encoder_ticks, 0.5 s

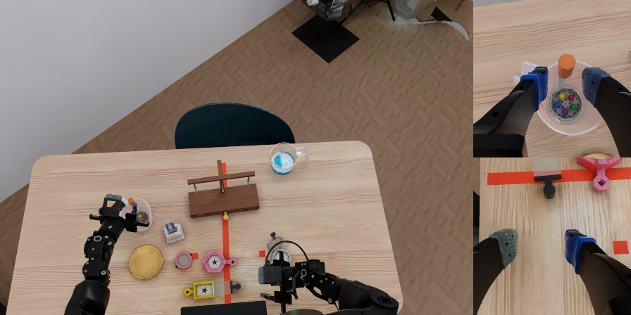R joints 25 59 -72 86 14 32 12, 164 -101 73, 3 65 -76, 100 -7 -2, 45. L joints -29 -45 36 56 -51 -15 8, 402 280 135, 80 -16 -58, -20 -98 0, 34. Camera -29 -26 1299, 44 -2 -90, -6 -100 -1
2336,2724,1232,3032,2208,2415,2183,45,1721,1537,2463,2687,1468,1883,2142,34

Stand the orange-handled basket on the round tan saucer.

2336,2724,1232,3032,2208,2415,2183,44,1663,1604,2486,2572,1505,1861,2106,0
